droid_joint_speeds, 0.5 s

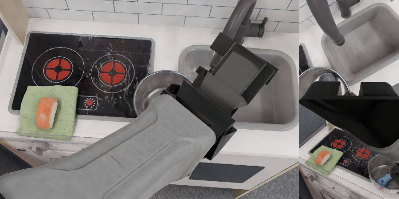R joints -38 93 53 -19 -13 -3, 294 -190 126, 53 -14 -83, -48 -86 -16, 4. Camera 84 -128 675, 40 3 -91, 7 -100 0

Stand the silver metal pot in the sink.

[-0.30, 0.22, 0.23, -0.05, -0.08, -0.13, 1.00]
